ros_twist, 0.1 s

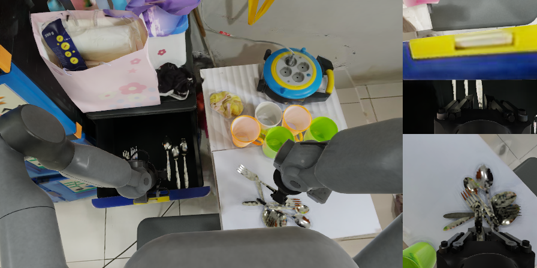R 253 -251 66, 0 -6 -100, -78 62 -4, 13. L 395 104 -171, 27 -23 -94, 7 97 -22, 22. Camera 102 -17 976, 36 -2 -93, -6 -100 0

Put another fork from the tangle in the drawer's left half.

right_twist: {linear: {x: -0.008, y: 0.071, z: 0.002}, angular: {x: 0.14, y: -0.04, z: -0.29}}
right_gripper: {position: 0.000}
left_twist: {linear: {x: 0.000, y: 0.000, z: 0.000}, angular: {x: 0.00, y: 0.00, z: 0.00}}
left_gripper: {position: 0.023}
